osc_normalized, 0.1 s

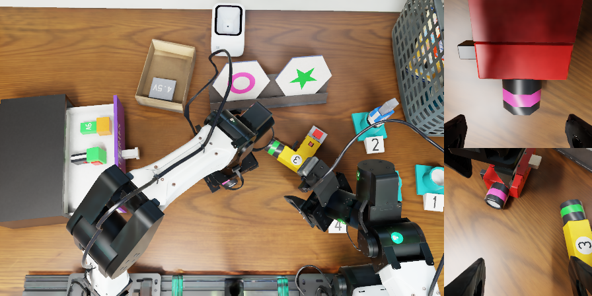R 199 -137 149, 46 58 -67, 78 -63 -2, 57. L 250 7 77, -1 -2 -100, 49 -87 1, 69. Camera 26 34 900, 33 -2 -94, 0 -100 2

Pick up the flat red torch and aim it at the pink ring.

[0.000, 0.000, 0.000, 0.000, 0.000, 0.000, -0.18, 0.008, -0.008, -0.057, -0.007, -0.007, 0.000, -0.41]
